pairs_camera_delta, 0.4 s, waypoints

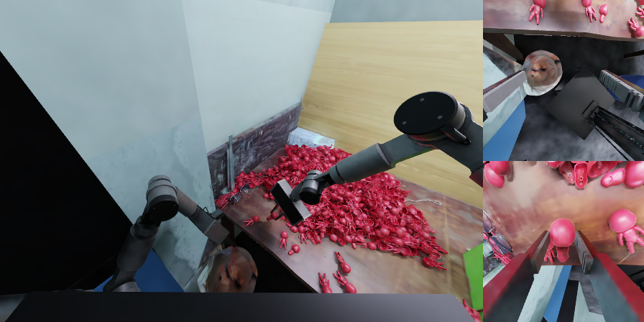R 149 242 736, -26 62 74, 48 75 -46, 29. L -61 262 573, 42 66 62, 68 23 -70, 92. Base. Camera 720, 0 -78 -63

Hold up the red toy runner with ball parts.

R: position x=+0 y=-21 z=-38 rotation rx=+14.0 ry=-18.7 rz=+3.9 grip=-29 | L: position x=+0 y=+0 z=+0 rotation rx=+0.0 ry=-0.1 rz=+0.1
